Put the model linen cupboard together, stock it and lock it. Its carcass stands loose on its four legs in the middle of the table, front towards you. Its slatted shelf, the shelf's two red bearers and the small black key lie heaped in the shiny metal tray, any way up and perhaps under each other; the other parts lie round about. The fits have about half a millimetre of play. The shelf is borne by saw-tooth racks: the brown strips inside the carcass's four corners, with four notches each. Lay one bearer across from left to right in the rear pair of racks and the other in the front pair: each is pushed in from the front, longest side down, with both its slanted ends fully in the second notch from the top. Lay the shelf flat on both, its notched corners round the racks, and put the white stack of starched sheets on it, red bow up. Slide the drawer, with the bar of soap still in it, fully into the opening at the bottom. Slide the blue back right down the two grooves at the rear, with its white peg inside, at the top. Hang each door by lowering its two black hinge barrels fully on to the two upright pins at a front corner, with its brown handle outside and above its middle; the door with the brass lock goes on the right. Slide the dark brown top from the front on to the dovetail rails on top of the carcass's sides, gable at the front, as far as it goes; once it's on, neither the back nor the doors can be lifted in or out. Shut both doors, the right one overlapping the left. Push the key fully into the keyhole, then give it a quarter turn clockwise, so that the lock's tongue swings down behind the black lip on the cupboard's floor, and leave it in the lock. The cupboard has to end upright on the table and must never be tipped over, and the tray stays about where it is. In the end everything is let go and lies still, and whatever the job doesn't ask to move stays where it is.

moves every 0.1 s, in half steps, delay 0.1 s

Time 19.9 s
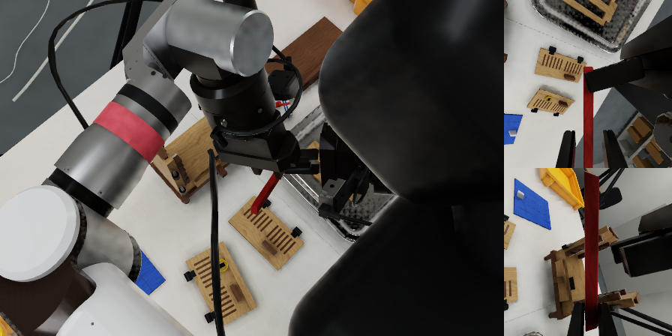C571 R511670314404524514486415551010e633633319 L506661307534593486589463472024e459604267

L503518492
L506514494
L504516493
L504510496499502499477
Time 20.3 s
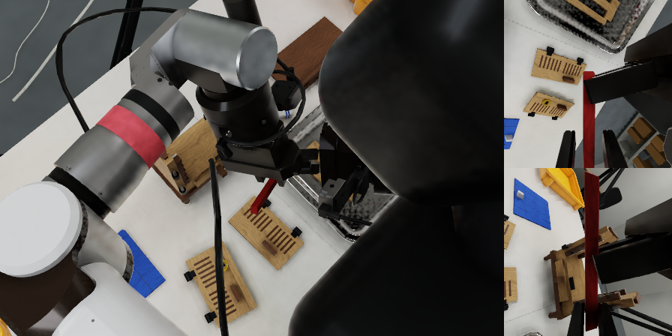C571 R511670314404524514486415551010e633633319 L507665305534593486589463472024e458603267

L503504497499502499477e500490503
L503502497499500501488e500488503
L503500497499500501491
L503500497500500500491
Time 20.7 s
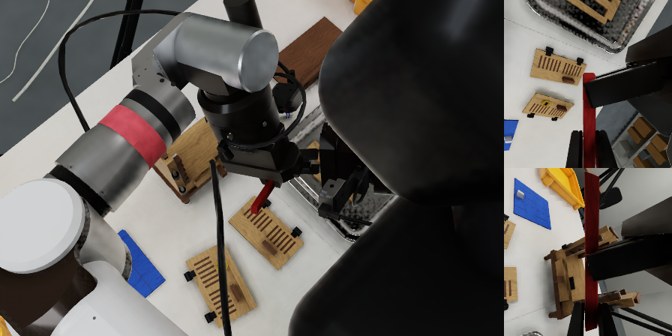C571 R511670314404524514486415551010e633633319 L507666305534593486589463472011e458602267

L501500499500500500491
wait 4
R500498500500500500514
R500498500500500500513
R500500500500500500510
